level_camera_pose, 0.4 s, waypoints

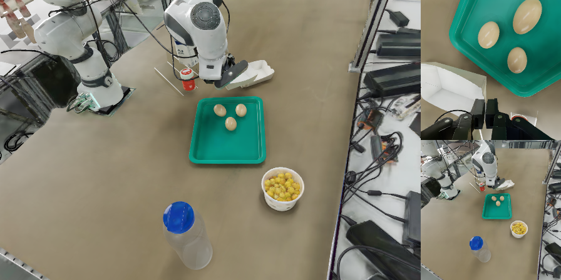R -32 582 791, 3 87 49, -82 31 -49, 2. Camera 728, -9 76 65, 99 12 0
R492645448503587549418531451002

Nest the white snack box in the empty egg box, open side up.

R511653483506588546411526462002
